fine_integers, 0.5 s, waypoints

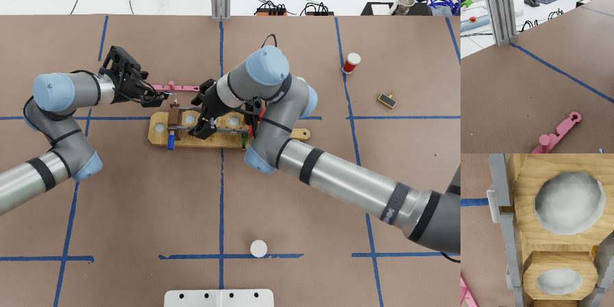R 551 73 82, 3 59 -81, -100 6 0, 87. L 669 181 67, 50 -54 -68, -73 -68 0, 87. Camera 173 -11 813, 35 -2 -94, -2 -100 2
55081,7320,8191,-18013,19072,5841,8707,66863,18069,6690,24047,-10393,10458,8729

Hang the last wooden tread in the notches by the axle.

55113,7289,8142,-18020,19067,5841,4633,66864,18070,6688,24051,-10385,10461,8756
